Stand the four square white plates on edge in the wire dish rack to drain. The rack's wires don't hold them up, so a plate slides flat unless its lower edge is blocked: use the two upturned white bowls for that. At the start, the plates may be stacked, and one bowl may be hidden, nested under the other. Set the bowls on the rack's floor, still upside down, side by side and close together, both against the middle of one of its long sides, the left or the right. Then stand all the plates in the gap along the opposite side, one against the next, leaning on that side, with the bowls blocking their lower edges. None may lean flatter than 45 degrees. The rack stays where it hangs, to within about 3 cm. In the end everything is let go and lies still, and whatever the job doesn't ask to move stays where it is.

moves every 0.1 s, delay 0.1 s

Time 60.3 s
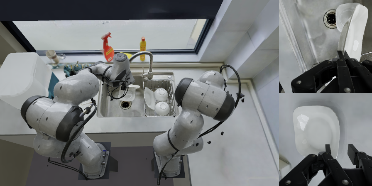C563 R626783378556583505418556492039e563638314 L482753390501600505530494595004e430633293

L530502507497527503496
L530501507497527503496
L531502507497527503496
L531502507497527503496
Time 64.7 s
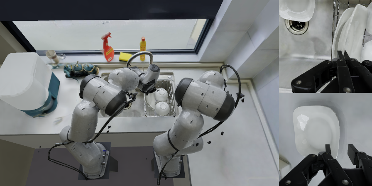C563 R626783378556583505418556492039e563638314 L518793396490599499599510503004e464655325

hold
L499499499500501500517
L499499500500501500517
L499499500500501500515
hold
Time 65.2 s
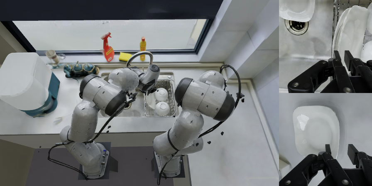C563 R626783378556583505418556492039e563638314 L518793396490600499599510503021e464654325

L499500498
L498500498
L498500498
L499500498
L499501499
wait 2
L501485500
L502470500
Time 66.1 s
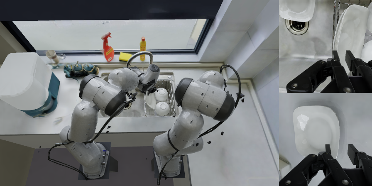C563 R626783378556583505418556492039e563638314 L518792396490600499599510502021e463653324

L502457499500499500500
L500462497
L487465493498495501500
L474471488498490501500
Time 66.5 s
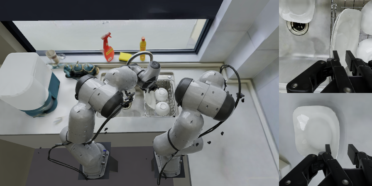C563 R626783378556583505418556492039e563638314 L519781397492600501600508503021e460649321

L464473485498486501500
L470480486498488501500
L466481485498487500500
L463482483498485500500
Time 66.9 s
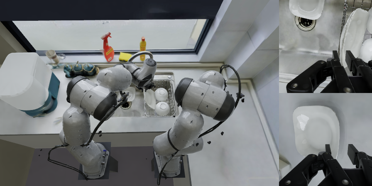C563 R626783378556583505418556492039e563638314 L510775394491600500599509512021e454644316

L458482481498483499500
L466485484498485499500
R504506500 L465485485498484499540
R508511500 L463486486499483498540
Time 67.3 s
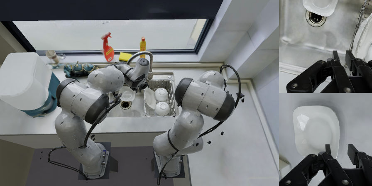C563 R626783378556583505418556492039e563639314 L498771391491600499597509524025e447640310

R512516500 L459486486499482498540
R511516502 L468488488499485498540
R512520505 L467489490499484497540
R512522507 L465490492500483497534
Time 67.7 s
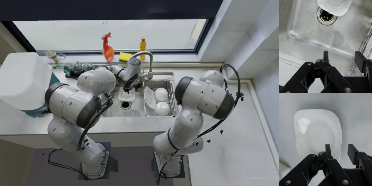C563 R629785376556582503418557493039e563640317 L487768388492600498593509537065e441637305

R513525507 L460490493500482497524
R511522506 L469492495500485497514
R509521506 L468492497500485497505
R508519506 L466493498501483497500
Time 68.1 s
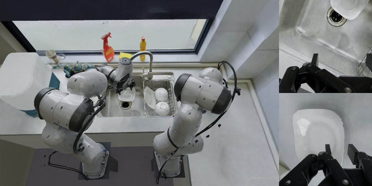C563 R632789377557582503418557493039e563642323 L475766386493600497587508548089e435635300

R507519507 L461493500501482497500
R506516506 L469494501501485497500
R505516505 L468494502502485497500
R505516505 L466494502502484498500
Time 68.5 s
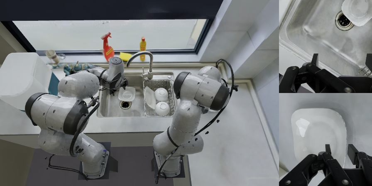C563 R633791377557582503418557493039e564644326 L463765385494600496580507560089e431634296

R505517505 L460494503502482498500
R504515505 L468494503502486499500
R503513504 L466494504503486499500
R501511504 L463494504503485499500
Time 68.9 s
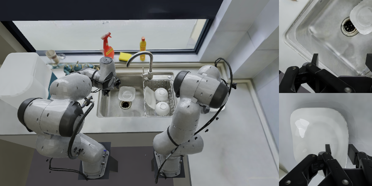C563 R635793378557582503419558493039e564646329 L452764385496600496571506570089e427633293

R500510504 L458494505503483499500
R499509504501499502500 L466494505503486499500
R499509503501499502500 L464493505503486499500
R500508502 L463493505503485500500
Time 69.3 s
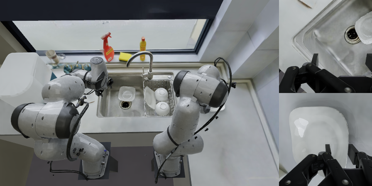C563 R635794378557582504418557492039e564647330 L440764385498600496561504579089e424633289

R501506501 L457493506503483500500
R501503501 L465494506502486500500
L464494506502485499500
L462494506502484500500
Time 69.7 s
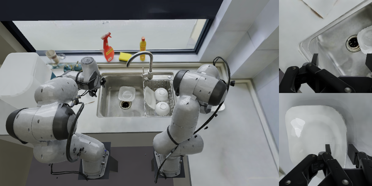C563 R635796378556583504418556492039e564648332 L429763385499600497551503586089e422633287

L456494506502483500500
L464494505502486500500
L462494505502486500500
L460493506502485500500
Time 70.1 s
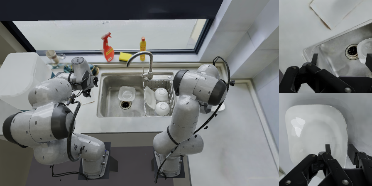C563 R635796379556583505418556492039e564648332 L417762384500600498539502592089e420633285

L455493506502483500500
L463493507502486500500
R499499499501500500460 L476493508502490501500
R499499499501500500460 L488494510502494501500
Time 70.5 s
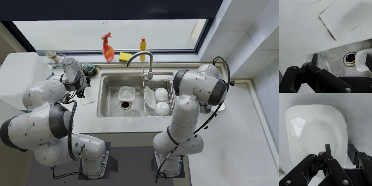C563 R635796379556583505418556492036e564648332 L407761383501600499528501596089e419633284

R499498499500500500464 L495494510501496501500
R499498500500500501474 L496495510501497501500
R500498500500500500484 L496495510501497501500
R499499499500500500489 L496495510501497501500
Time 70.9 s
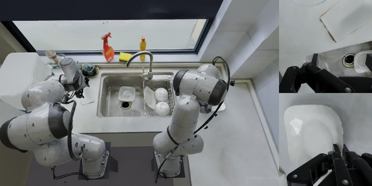C563 R635796379556583505418556493010e564648332 L406761383501600499527501596089e419633284

R499500499500500500489 L496496509501497501500
R499501498499500501490 L497498506
R499501498 L498500504
R499501498 L499502502
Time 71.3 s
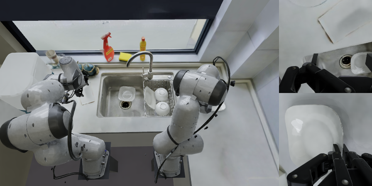C563 R635796379556583505418556493010e564648332 L405759386500600501524499597089e419633284

R499501498 L500502501
R499501498 L500502500
R500492498
R501484498
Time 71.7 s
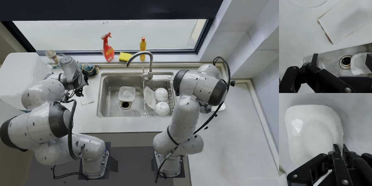C563 R635795379556583505417556492010e565647331 L405760386500600500524500597089e419633285

R502476498
R502471498
R502467497500500499491
R502466496500500498493
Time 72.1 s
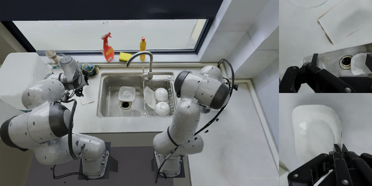C563 R636789380555584505417555492006e565644325 L405760386500600500524500597089e419633285

R493462497500501502494
R484458497500502506500
R483457498500502507500
R476455500500502509500
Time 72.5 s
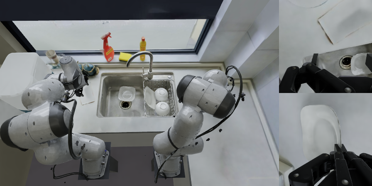C563 R634780380550587505414550493004e565639314 L405760386500600500524500597089e419633285

R469456500500502512496
R466460500500502513496
R471468499500502510496
R474472499500502509496
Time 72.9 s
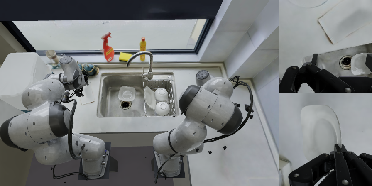C563 R626770381538592506408538496004e565635300 L405760386500600500524500597089e419633285

R476477500499502508496
R479479501499501507496
R481481502499501506496
R484483502499501505496
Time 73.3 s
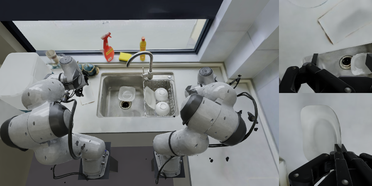C563 R620765381530595506405530497004e564634291 L405760386500600500524500597089e419633285

R487485501498501504496
R489486501498501503496
R490487502498502503496
R490487502499502503496
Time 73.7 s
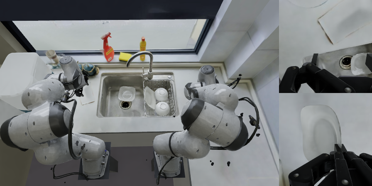C563 R617763381526596506403526497004e565634288 L405760386500600500524500597089e419633285

R491487503499502503496
R494488502
R496490502
R498491502
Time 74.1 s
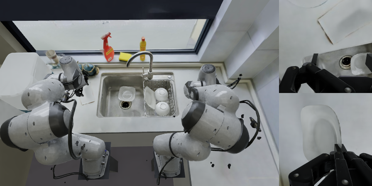C563 R615761381523597506403523498004e565634286 L405760386500600500524500597089e419633285

R498493502
R499493502
R499493502
R500493502
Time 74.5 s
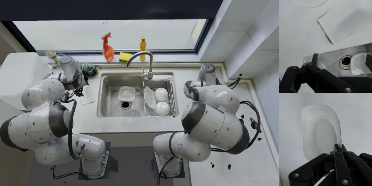C563 R614761381522597505403523498004e565634285 L405760386500600500524500597089e419633285

R501494503
R502496503
R502499502
hold
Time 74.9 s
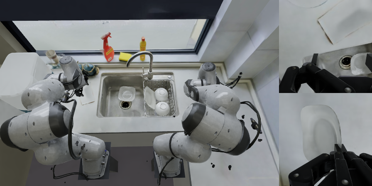C563 R614759381523597505403523497004e565634284 L405760386500600500524500597089e419633285

hold
hold
hold
hold
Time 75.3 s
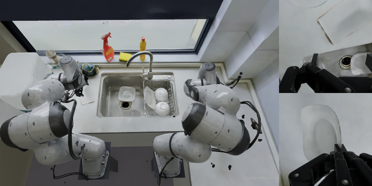C563 R614759381523597505403523499004e565634284 L405760386500600500524500597089e419633285

R501502500
R501502500
hold
hold
hold
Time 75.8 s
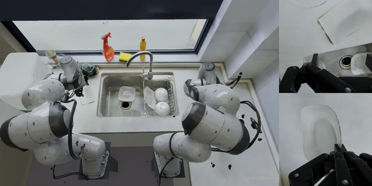C563 R614760381523597504403523499004e565634285 L405760386500600500524500597089e419633285

hold
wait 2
R486499505500499502496
R471499509500499505496
R458499513499500507496
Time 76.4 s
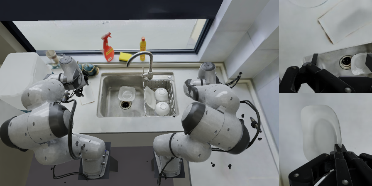C563 R612760382522597504402522498004e565634285 L405760386500600500524500597089e419633285

R465499509499500506496
R464498508499500507496
R463498507499500508496
R457497509499501509496
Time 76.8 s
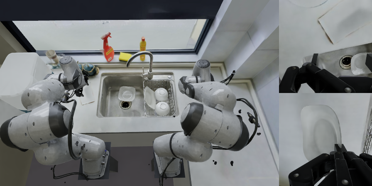C563 R600760386516599504401516498004e564634286 L405760386500600500524500597089e419633285

R466497506499500507496
R465497507499499507496
R463497507498500508496
R457497508498500509496
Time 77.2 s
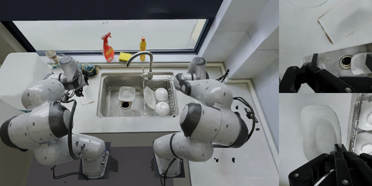C563 R589760389509600503400509498004e564633287 L405760386500600500524500597089e419633285

R467497506498499507496
R466498507498499507496
R464499508498500508496
R458499510498500509496
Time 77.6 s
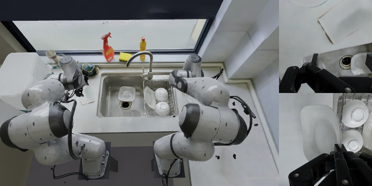C563 R577759392502600503400502499004e563633289 L405760386500600500524500597089e419633285

R468499508498499507496
R467501508498498506496
R465502508498498507496
R459503509498499508496
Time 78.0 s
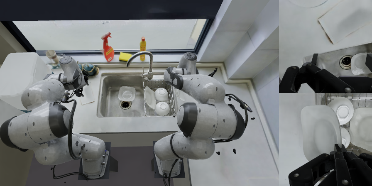C563 R566759394495600502400495499004e562633291 L405760386500600500524500597089e419633285

R469502506498498506496
R468505505499498505496
R466508505499499505496
R460511505499499505496
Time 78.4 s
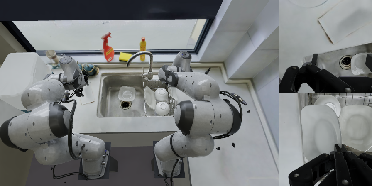C563 R554760396490599500401490499004e559633294 L405760386500600500524500597089e419633285

R470509505499499504496
R470513505
R470517506
R464521506
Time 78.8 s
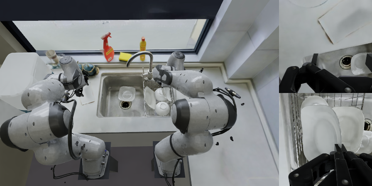C563 R543763396487599498401487497004e556634298 L405760386500600500524500597089e419633285

R472517505
R471520504
R471522503
R467525503502502501496
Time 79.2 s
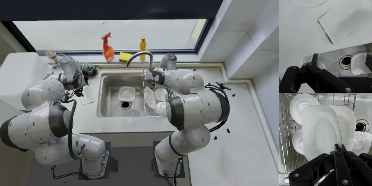C563 R533768397487599498401486496004e552634303 L405760386500600500524500597089e419633285

R475521503
R480528502
R485535502
R487539503
